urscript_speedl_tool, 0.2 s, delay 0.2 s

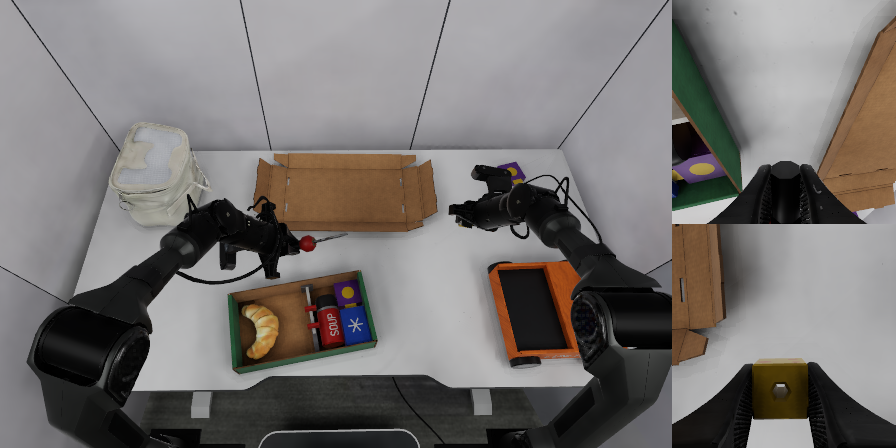R 287 763 439, -17 91 38, 98 21 -7, 27. L -87 740 358, 48 85 21, -11 -18 98, 15. Camera 856, 0 87 49, 100 0 0

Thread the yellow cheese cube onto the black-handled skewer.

speedl(in_tool([-0.089, -0.164, -0.039, 0.68, -0.37, 0.72]), a=5) # right
rq_move(198) # right
speedl(in_tool([0.000, 0.000, 0.000, 0.00, 0.00, 0.00]), a=5) # left
rq_move(255) # left
